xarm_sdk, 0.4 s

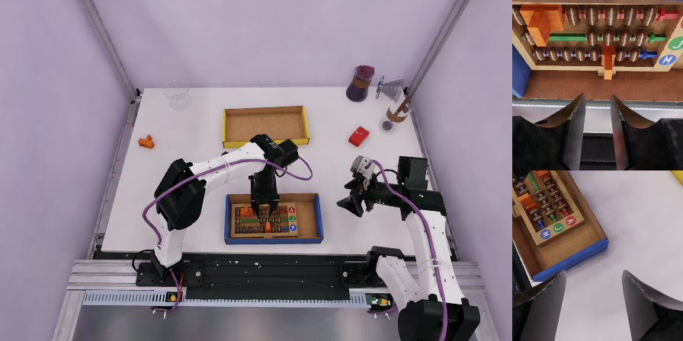R 191 -208 170, 41 78 -47, 88 -47 -1, 58. L 164 22 96, -14 1 -99, 4 -100 -2, 26. Camera -179 25 966, 49 2 -87, 1 -100 -2
right.set_servo_cartesian([190.6, -207.5, 170.5, -178.7, -61.7, 60.5])
right.set_gripper_position(575)
left.set_servo_cartesian([163.8, 21.8, 96.0, -178.8, 8.3, 2.4])
left.set_gripper_position(260)

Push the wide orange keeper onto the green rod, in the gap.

right.set_servo_cartesian([190.5, -207.4, 170.4, -178.5, -61.7, 60.3])
right.set_gripper_position(576)
left.set_servo_cartesian([205.4, 82.1, 119.4, -179.6, 3.8, -1.4])
left.set_gripper_position(327)
